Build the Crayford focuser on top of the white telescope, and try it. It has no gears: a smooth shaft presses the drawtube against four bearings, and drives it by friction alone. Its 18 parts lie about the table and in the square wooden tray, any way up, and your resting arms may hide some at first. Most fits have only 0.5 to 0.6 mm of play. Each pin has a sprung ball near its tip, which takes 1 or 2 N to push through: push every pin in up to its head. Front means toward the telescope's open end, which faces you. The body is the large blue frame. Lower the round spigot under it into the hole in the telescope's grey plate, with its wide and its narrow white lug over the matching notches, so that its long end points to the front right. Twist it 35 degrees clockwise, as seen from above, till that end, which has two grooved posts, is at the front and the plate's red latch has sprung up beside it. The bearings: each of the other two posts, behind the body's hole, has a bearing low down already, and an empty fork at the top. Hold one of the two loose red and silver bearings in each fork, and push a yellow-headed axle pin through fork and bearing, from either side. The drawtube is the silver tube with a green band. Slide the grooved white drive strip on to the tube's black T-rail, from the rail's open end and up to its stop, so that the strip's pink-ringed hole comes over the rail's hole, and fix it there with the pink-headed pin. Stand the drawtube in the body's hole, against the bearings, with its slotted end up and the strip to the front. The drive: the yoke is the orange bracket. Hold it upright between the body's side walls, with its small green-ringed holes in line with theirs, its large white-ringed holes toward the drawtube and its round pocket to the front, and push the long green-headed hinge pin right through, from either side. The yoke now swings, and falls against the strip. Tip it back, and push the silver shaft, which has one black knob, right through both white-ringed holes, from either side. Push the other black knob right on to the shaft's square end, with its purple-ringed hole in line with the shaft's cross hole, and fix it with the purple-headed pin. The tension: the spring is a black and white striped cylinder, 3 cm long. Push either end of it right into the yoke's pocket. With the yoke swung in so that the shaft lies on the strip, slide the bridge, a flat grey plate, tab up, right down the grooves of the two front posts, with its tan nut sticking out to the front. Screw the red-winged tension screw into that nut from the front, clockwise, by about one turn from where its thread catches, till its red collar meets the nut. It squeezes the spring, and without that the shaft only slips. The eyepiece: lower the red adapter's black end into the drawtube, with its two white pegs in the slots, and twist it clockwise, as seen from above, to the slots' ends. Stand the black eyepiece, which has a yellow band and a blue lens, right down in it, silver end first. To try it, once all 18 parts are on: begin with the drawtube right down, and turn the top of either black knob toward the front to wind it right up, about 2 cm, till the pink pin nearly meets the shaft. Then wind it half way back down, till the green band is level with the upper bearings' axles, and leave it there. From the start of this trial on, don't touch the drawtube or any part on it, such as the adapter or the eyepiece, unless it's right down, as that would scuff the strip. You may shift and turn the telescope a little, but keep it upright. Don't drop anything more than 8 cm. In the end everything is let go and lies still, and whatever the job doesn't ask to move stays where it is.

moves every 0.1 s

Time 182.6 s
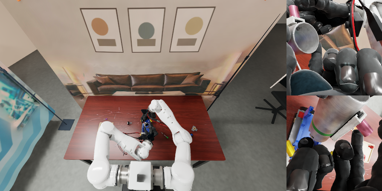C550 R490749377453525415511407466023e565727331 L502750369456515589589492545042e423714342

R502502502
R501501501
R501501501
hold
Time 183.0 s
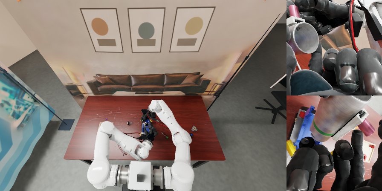C550 R490749377453526415511407466023e564728331 L502750369456515589589492545042e423714342

hold
hold
hold
R500498506501500500540
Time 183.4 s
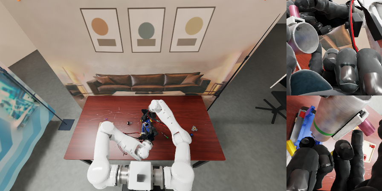C550 R490749377453526415511407466033e564727331 L502750369456515589589492545042e423714342

R499495512501501500540
R500491520501501500529
R502490525501500500513e494473513
R515494518506500501506e514480504
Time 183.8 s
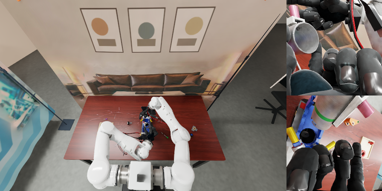C550 R491747384453527416512407464072e563723333 L502750369456515589589492545042e423714342

R530501511512499499500
R538506501515498500500
R536508495517497501500
R523506495511498501500
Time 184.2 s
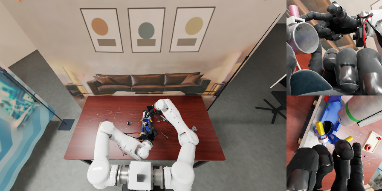C550 R504749385455543422513416447072e576724328 L502750369456515589589492545042e423714342

R522506494511498501500e531501482
R528507494516497502500e538502475
R524506495511498500500
R522507493511497500500
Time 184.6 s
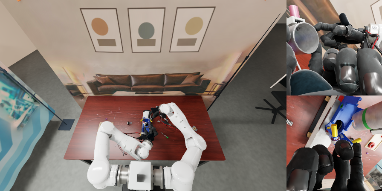C550 R513751383457555429516427434072e588725319 L502750369456515589589492545042e423714342

R527507493516497501500
R537510491518498502500
R535510489518497502500
R535511489518496501500
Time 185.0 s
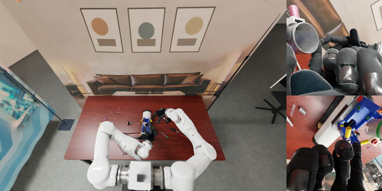C550 R526754380458571444521447418072e600725304 L502750369456515589589492545042e423714342

R535511489519496501500
R535511489518497501500
R534511488517497501500
R532511489517497501500
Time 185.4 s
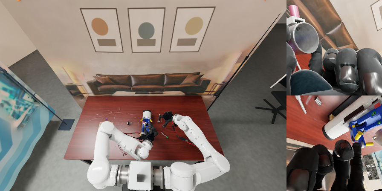C550 R539757377459584463526472407072e610720287 L502750369456515589589492545042e423714342

R529511489515498500500
R521509491510499500500
R516508492508498500500
R514506494508498500500
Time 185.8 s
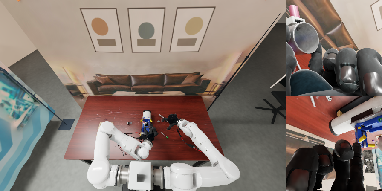C550 R548760374460588477528488405072e614711277 L502750369456515589589492545042e423714342

R513505494506499500500
R510505495505499500500
R507504496503499500500
R506504496503499500500
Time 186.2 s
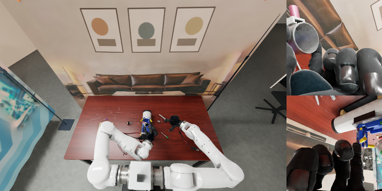C550 R551761373460590483530495405072e615707274 L502750369456515589589492545042e423714342

R507503497504499500500
R508504497504499500500
R508503498503500501500
R506503498502500500500
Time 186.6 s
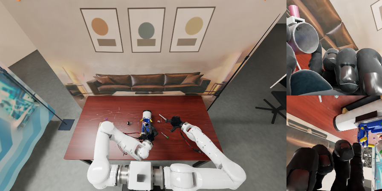C550 R554762372459590487531500405072e616704272 L502750369456515589589492545042e423714342

R503502498
hold
hold
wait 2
L500498500497501502490
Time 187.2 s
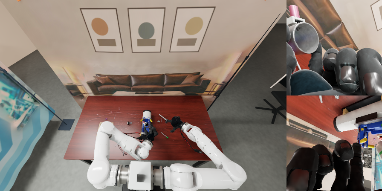C550 R554762372460591488531501405072e616703272 L503750369456515589589493545042e423713342

L499497500493502503490
L498492502490502503490
L497490503488502504490e480491497
L497486503486503503490e477489496
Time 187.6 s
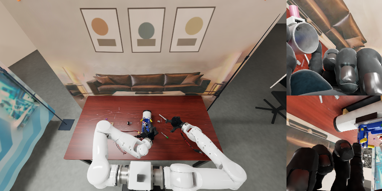C550 R554762372460591488531501405072e616703272 L503749368459527587591507541042e418709342

L496487503483503502490
L496485505483503502490
L496483506484502501490
L495483507484501500490
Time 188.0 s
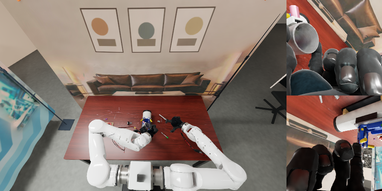C550 R554762372460591488531501405072e616703272 L502746368462548579592521532042e411702341

L495484507483502499490
L495484508483501498490
L494485509483500497490
L494485509483500496490
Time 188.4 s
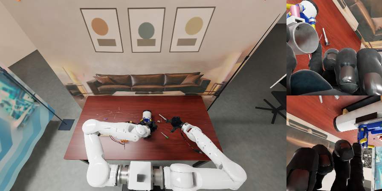C550 R554762372460591488531501405072e616703272 L501741368465568564594527522042e405697338

L493486509483500496490
L493487509483500495490
L494488508483499494490
L493489508483499493490
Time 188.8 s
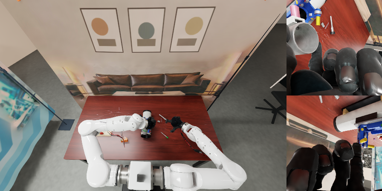C550 R554762372460591488531501405072e616703272 L500737369471585545596526512042e401695336

L493490508484499492490
L492491509483498491490
L492492508483498491490
L491493508484498490490e490496493
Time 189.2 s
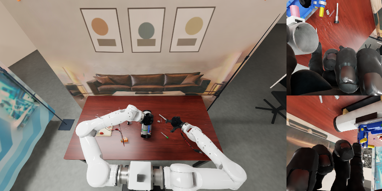C550 R554762372460591488531501405072e616703272 L498734370482596523598517506042e398695335

L491494508484497489490e490495493
L488495509484496490490
L489496509485497489490
L489498508485497487490
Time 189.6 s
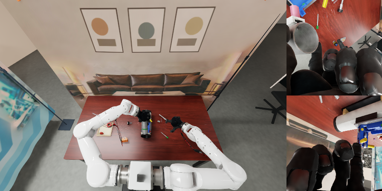C550 R554762372460591488531501405072e616703272 L495731372497600501600503506042e394695332

L489499507485496487490
L489501507486495487490e489505492
L489502507486495486490e489504491
L487505508487495486490
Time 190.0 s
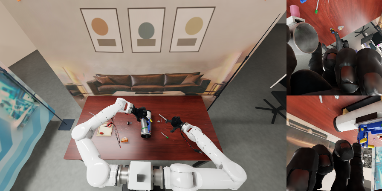C550 R554762372460591488531501405072e616703272 L492730374516597481598486511042e390699330

L488506507487494485490
L490508505488494485490
L490508505489494484490
L491508505489493484490e490512489
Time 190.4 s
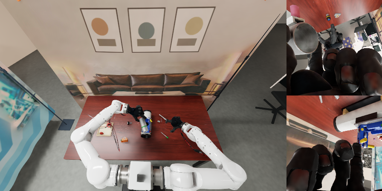C550 R554762372460591488531501405072e616703272 L490732376538587468592467521042e387706326

L491510505489493484490e491510489
L491511504491493485490
L492512504492492484490
L493513503492492484490
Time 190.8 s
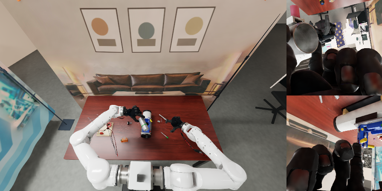C550 R554762372460591488531501405072e616703272 L488734377560571463580450534042e384711322

L493512502492492483490
L493512502493491483490
L494513502494491483490
L495513501495491484490
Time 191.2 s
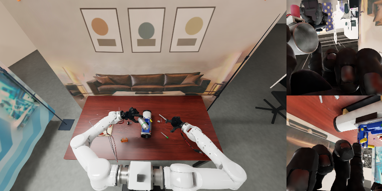C550 R554762372460591488531501405073e616703272 L486737378579551466561436547042e383719318

L496513500495491484490
L496512500496491483490
L497512499497491483490
L498511499497491485490
